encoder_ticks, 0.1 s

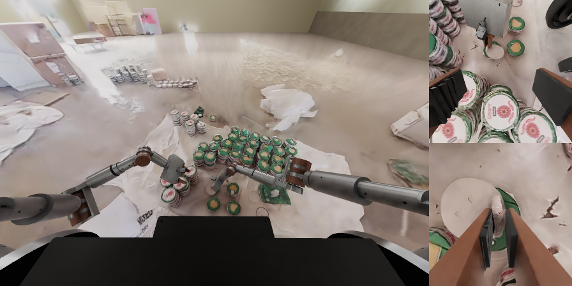R joints -52 93 31 -39 42 47 -13, 532 -8 69, 13 32 -94, 87 -49 -5, 11. L joints -102 -66 133 -113 -47 73 34, 494 176 271, -5 -57 -82, -100 9 0, 72. Torso joints 15. Base. Camera 153 0 964, 67 0 -75, 0 -100 1
1456,3107,2404,1599,2525,2586,1897,11,883,1298,3567,767,1516,2879,2437,72,15,0,0,2048

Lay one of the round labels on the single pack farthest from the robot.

1462,3112,2408,1630,2515,2567,1882,0,883,1298,3567,767,1516,2879,2437,72,15,0,0,2048
